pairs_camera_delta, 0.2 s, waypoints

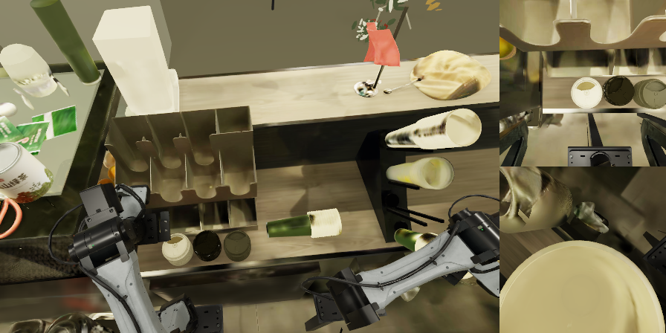R 488 219 653, 42 42 81, -68 74 -3, 79. L -259 149 681, -4 10 99, 100 -8 5, 98. Camera 962, -2 -57 -82

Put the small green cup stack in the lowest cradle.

R: position x=+33 y=+2 z=+20 rotation rx=+3.0 ry=+7.9 rz=+13.9 grip=-22 | L: position x=+0 y=+0 z=+0
